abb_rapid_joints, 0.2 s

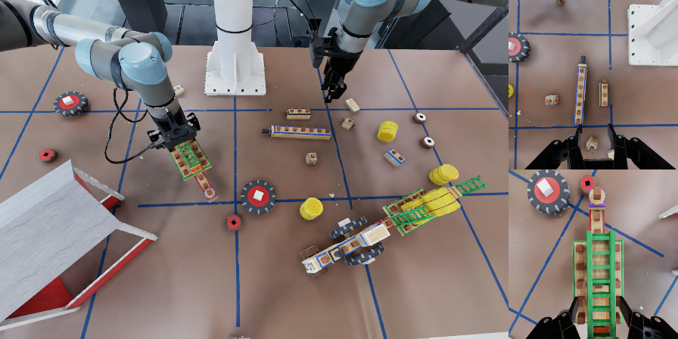R joints 34 -60 103 -93 112 36, 426 -179 104, 0 0 -100, 48 -88 0, 78. L joints -27 -93 -132 -88 -108 19, 283 308 171, 0 0 -100, -100 2 0, 55. Camera 803 5 700, -42 7 -90, 6 100 5
T_ROB_R: MoveAbsJ [33.8,-60.3,103.0,-93.2,111.7,36.0], vmax, fine, tool0;
T_ROB_R: g_MoveTo 77.5;
T_ROB_L: MoveAbsJ [-26.8,-92.6,-132.1,-88.3,-108.1,19.4], vmax, fine, tool0;
T_ROB_L: g_MoveTo 55.5;

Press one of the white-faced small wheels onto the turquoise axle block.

T_ROB_R: MoveAbsJ [31.3,-59.0,100.6,-91.5,110.1,38.0], vmax, fine, tool0;
T_ROB_R: g_MoveTo 68.0;
T_ROB_L: g_MoveTo 56.0;
